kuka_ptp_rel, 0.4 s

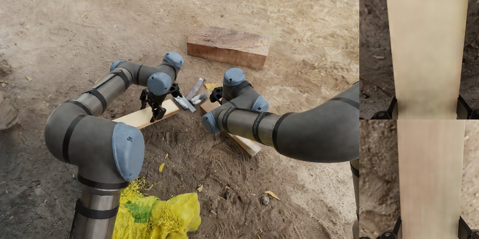R joints -62 -132 -98 -49 89 -6, 593 -228 54, -11 -8 -99, 56 -83 1, 67. L joints -108 -146 -61 -85 110 33, 645 139 90, -26 43 -86, -82 -57 -4, 74. Camera 70 -4 1056, 49 0 -87, -4 -100 -2

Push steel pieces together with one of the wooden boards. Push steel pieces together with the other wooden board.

R: PTP_REL {A1 0.07, A2 0.17, A3 -1.82, A4 2.74, A5 -0.13, A6 0.03}
R: GRIP(26.8)
L: PTP_REL {A1 1.28, A2 2.05, A3 -6.08, A4 8.56, A5 -3.07, A6 2.36}
L: GRIP(33.4)
